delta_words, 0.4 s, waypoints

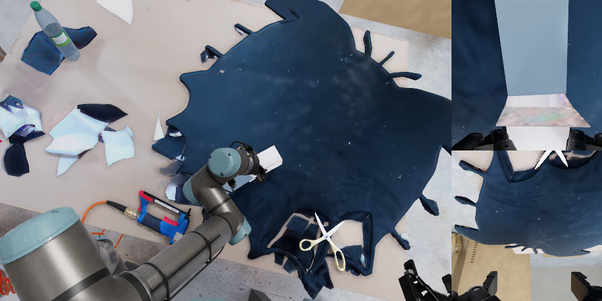R 522 638 -83, 29 54 79, -94 0 35, 87. L 191 913 236, 50 84 22, -44 3 90, 57. Camera 1055, 7 95 29, 100 -7 0

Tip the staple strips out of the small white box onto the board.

L right 25 up 7 away 20 cw 2 tipleft 5 close 40
